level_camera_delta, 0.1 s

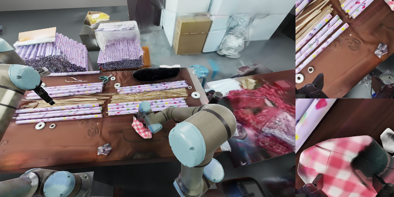R -66 930 471, -12 98 13, 71 18 -68, 88. L -540 531 412, 0 100 0, 79 0 -62, 87. Camera 955, -1 79 62, 100 1 0

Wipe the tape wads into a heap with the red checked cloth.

R516501501500500500500 L500500500500500500500
